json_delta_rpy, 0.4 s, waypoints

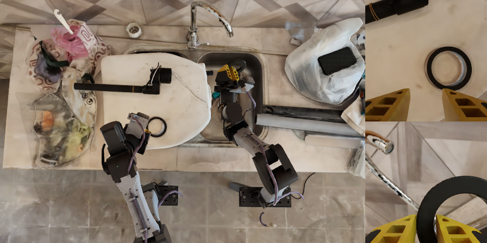R 474 -53 211, 100 1 6, 5 -74 -67, 18. L 242 259 227, 54 -21 -82, -35 -94 0, 31. Camera 113 107 1343, 14 0 -99, 2 -100 0

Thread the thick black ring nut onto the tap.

{"right": {"position": {"x": -2.1, "y": -0.1, "z": -2.0}, "rotation": {"roll": -0.7, "pitch": 0.3, "yaw": 0.1}, "grip": 0.00}, "left": {"rotation": {"roll": 0.0, "pitch": 0.0, "yaw": -0.1}}}
